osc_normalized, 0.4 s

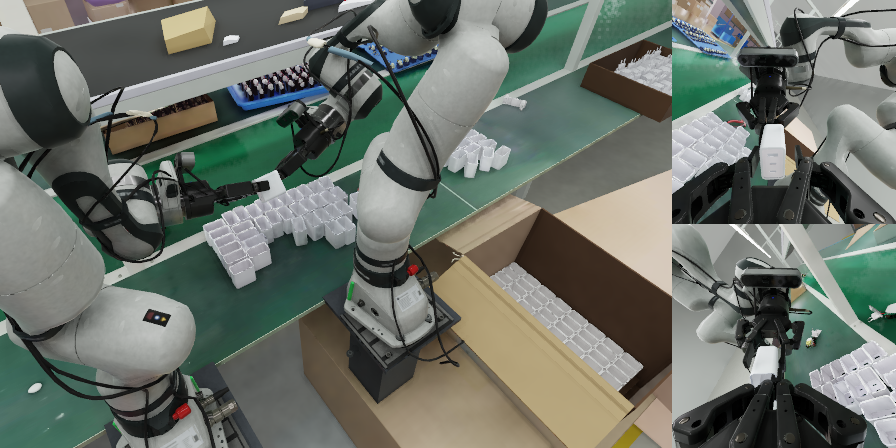R 262 -147 240, -24 92 -30, 75 -2 -66, 3. L 246 -113 254, -18 -98 -13, -74 4 68, 52. Camera -465 197 901, 57 -41 -71, -58 -81 0

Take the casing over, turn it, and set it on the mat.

[-0.007, 0.004, 0.002, 0.004, 0.004, 0.006, 1.00, -0.004, 0.016, -0.001, 0.001, -0.010, 0.004, 1.00]
